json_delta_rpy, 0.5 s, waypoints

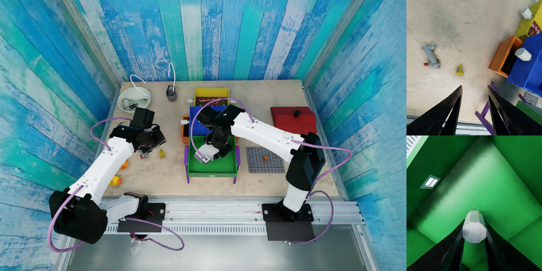R 200 1 145, -13 20 -97, 71 71 5, 26. L 267 235 143, 40 -12 -91, 44 -84 31, 42. Camera -108 22 852, 49 3 -87, 1 -100 -2

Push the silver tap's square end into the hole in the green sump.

{"right": {"position": {"x": -6.0, "y": -5.2, "z": -16.6}, "rotation": {"roll": -1.9, "pitch": 2.9, "yaw": 0.0}, "grip": 0.00}, "left": {"position": {"x": -19.2, "y": 56.2, "z": -48.2}, "rotation": {"roll": 15.6, "pitch": 13.5, "yaw": 17.1}, "grip": 0.45}}
